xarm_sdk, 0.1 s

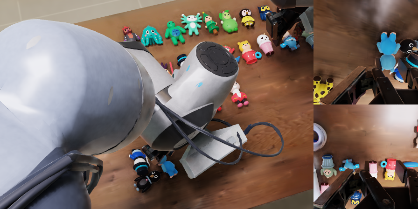R 463 -404 123, 0 1 -100, -7 100 1, 48. L 306 -66 36, 3 22 -98, -37 91 19, 33. Camera -20 44 864, 47 -14 -87, -28 -96 0
right.set_servo_cartesian([463.1, -404.2, 123.2, 179.2, 0.3, -176.1])
right.set_gripper_position(468)
left.set_servo_cartesian([306.3, -66.0, 35.5, 168.8, 6.1, -158.7])
left.set_gripper_position(322)

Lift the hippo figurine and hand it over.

right.set_servo_cartesian([463.1, -404.2, 123.0, 179.2, 0.2, -176.1])
right.set_gripper_position(472)
left.set_servo_cartesian([309.9, -60.8, 27.3, 168.7, 7.9, -159.1])
left.set_gripper_position(323)
